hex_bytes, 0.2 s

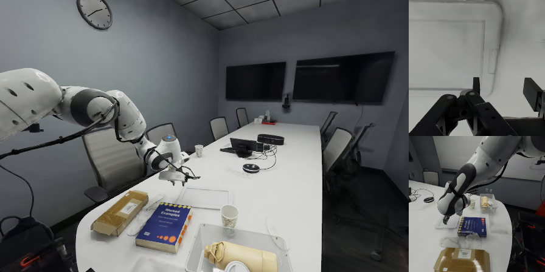R -158 542 880, 4 94 33, -99 -1 13, 56. Camera 649, 0 26 96, 100 1 0

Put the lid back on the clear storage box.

8017F99408117FC8146EF
